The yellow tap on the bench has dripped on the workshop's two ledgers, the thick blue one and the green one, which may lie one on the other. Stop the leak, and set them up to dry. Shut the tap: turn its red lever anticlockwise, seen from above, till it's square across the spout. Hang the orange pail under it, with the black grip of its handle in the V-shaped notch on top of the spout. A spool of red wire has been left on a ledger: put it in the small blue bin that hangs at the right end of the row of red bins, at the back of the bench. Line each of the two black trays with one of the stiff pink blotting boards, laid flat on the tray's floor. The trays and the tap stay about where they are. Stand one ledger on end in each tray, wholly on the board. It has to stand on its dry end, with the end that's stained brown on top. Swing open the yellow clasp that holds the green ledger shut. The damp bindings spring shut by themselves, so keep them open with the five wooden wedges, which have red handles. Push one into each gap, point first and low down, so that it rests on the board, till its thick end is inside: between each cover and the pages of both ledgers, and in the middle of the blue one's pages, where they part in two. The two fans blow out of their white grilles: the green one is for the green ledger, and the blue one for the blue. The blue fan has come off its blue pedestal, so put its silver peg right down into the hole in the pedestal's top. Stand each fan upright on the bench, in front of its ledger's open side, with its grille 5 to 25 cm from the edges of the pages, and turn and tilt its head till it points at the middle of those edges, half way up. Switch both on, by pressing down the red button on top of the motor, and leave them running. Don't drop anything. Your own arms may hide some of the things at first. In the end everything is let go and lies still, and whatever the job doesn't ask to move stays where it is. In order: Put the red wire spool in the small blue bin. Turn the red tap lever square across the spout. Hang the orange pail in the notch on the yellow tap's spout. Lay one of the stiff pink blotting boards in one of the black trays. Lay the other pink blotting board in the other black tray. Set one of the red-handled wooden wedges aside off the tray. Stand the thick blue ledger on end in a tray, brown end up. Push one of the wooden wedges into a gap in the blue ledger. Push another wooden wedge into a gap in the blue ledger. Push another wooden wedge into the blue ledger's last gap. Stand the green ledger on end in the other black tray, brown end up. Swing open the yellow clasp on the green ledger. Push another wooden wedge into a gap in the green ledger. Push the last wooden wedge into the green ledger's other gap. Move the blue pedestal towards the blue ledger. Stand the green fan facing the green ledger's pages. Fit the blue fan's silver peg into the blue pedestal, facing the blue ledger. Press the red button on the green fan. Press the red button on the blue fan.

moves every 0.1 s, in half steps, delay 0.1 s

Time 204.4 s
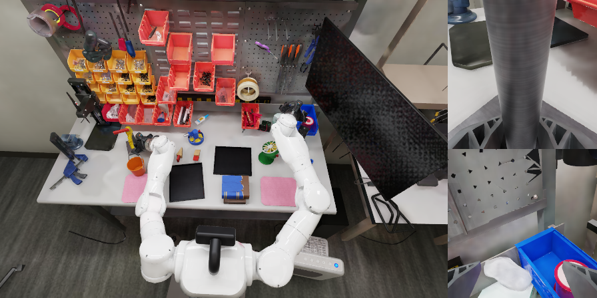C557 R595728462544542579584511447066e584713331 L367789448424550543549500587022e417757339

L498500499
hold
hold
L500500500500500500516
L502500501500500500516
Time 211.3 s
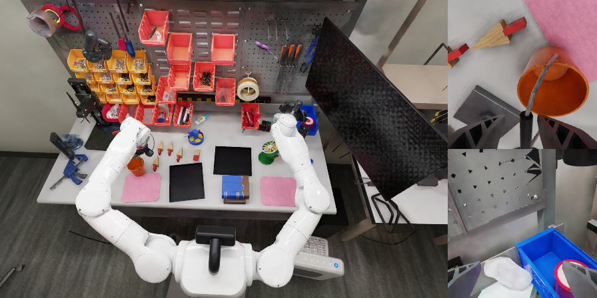C557 R595728462544542579584511447066e584713331 L390760411474595520449504414026e390690320

L494514501500498500474
L498506499500498500474
L498502499500500500487
L498502499500500500489
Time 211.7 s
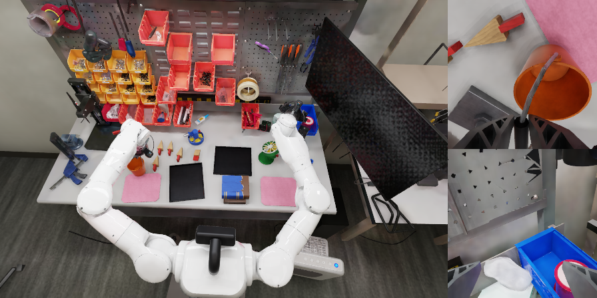C557 R595728462544542579584511447066e584713331 L388763412474594519450504414011e390689320

L498502499500500500489
L498504499500500500489
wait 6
L498498496507500497490
L496496491514498492490
L494496487519498488490
L495496485520500487490
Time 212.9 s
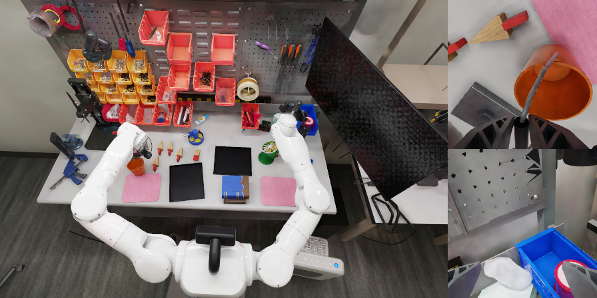C557 R595728462544542579584511447066e584713331 L387763411477594526451512414011e386691315

L495496485520500487490e459528437
L495496485520500487490e462536436
L493498484520500487490
L495498485522498488490
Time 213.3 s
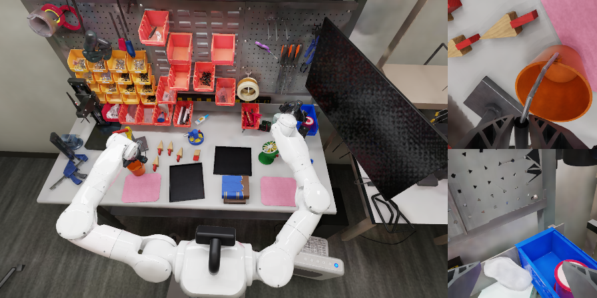C557 R595728462544542579584511447066e584713331 L385762409485590540453529417011e377698303

L500482488515498491490
L503466492509500494490
L503462499506488499490
L504466505504476500490
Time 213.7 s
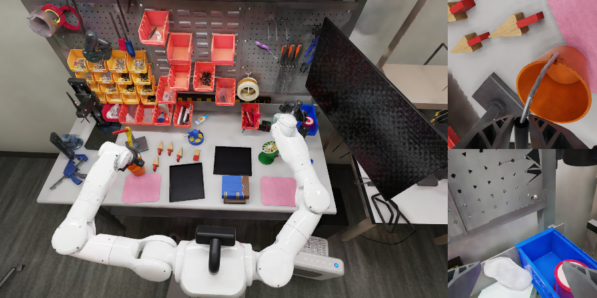C557 R595728462544542579584511447066e584713331 L384759406489587547458539418011e373707296

L509478505502470504490
L509486505502466504490
L510490504502466504490
L509490505502466504490
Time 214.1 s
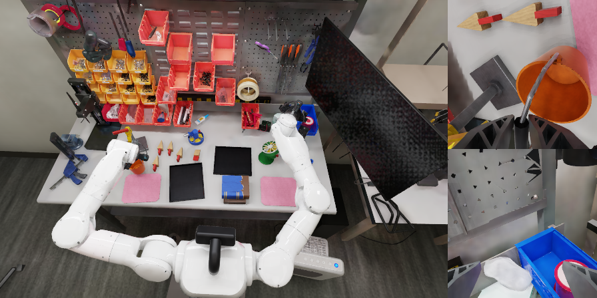C557 R595728462544542579584511447066e584713331 L385755407477586545478541411011e376699300

L510490506502466504490e535440531
L507488507504464505490e540440534
L501488506504464505490
L506490506503464502490
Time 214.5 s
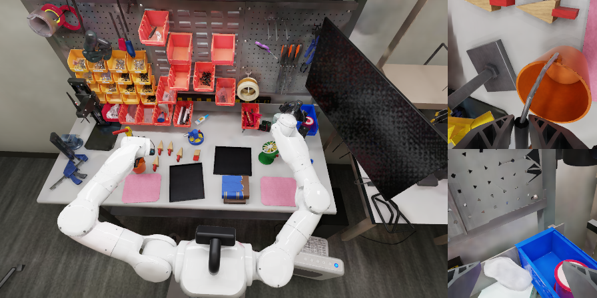C557 R595728462544542579584511447066e584713331 L387754408466585540498542409011e382690305

L507488507503464502490
L509488508502464504490
L506490509502468504490e556460539
L506490509503472502490e556462535
